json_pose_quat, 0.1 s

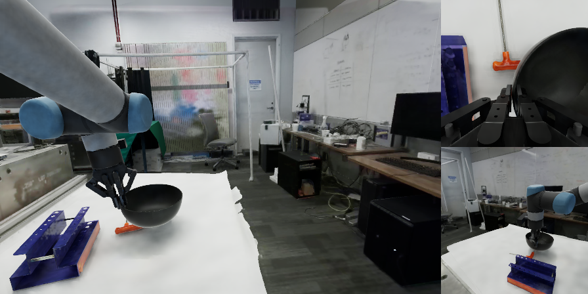R 638 94 108, 5 -13 -99, 34 -93 14, 6. Camera 110 -224 367, 97 7 -21, 6 -100 -4
{"arm": {"position": [0.638, 0.094, 0.108], "rotation": [0.068, 0.983, 0.173, 0.012], "gripper": 0.006}}

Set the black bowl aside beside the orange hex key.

{"arm": {"position": [0.705, 0.106, 0.108], "rotation": [0.069, 0.982, 0.173, 0.013], "gripper": 0.000}}
